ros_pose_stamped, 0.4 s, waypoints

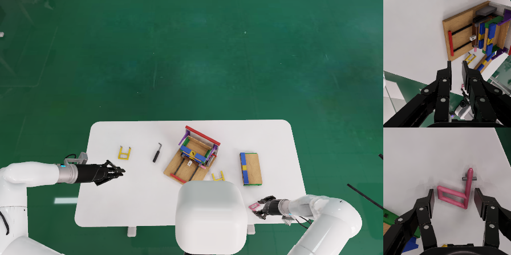R 366 -336 14, 18 28 -94, -85 52 -1, 55. L 433 310 293, 31 -53 -79, 65 -49 58, 15. Camera 75 8 1393, 47 1 -88, 4 -100 1
right_pose: {position: {x: 0.3663, y: -0.3361, z: 0.0141}, orientation: {x: -0.484, y: 0.859, z: 0.080, w: 0.148}}
right_gripper: {position: 0.0552}
left_pose: {position: {x: 0.4327, y: 0.3098, z: 0.2926}, orientation: {x: 0.861, y: 0.391, z: 0.033, w: 0.323}}
left_gripper: {position: 0.0152}

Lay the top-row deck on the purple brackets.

right_pose: {position: {x: 0.3621, y: -0.3475, z: 0.0552}, orientation: {x: -0.427, y: 0.884, z: 0.096, w: 0.166}}
right_gripper: {position: 0.0592}
left_gripper: {position: 0.0163}
